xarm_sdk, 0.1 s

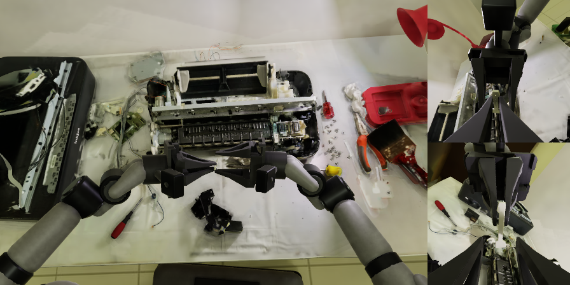R 383 19 174, -1 100 0, 82 0 58, 37. L 365 37 201, 20 -94 -28, -83 -1 -56, 8. Camera 153 -30 888, 36 9 -93, 8 -99 -6
right.set_servo_cartesian([382.6, 19.0, 174.4, 90.0, -54.7, -179.6])
right.set_gripper_position(350)
left.set_servo_cartesian([364.9, 37.0, 200.9, -116.2, -51.2, -146.9])
left.set_gripper_position(74)

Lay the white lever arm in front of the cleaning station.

right.set_servo_cartesian([382.7, 19.5, 174.5, 90.1, -54.7, -179.7])
right.set_gripper_position(59)
left.set_servo_cartesian([364.8, 36.9, 200.7, -116.2, -51.2, -146.9])
left.set_gripper_position(30)
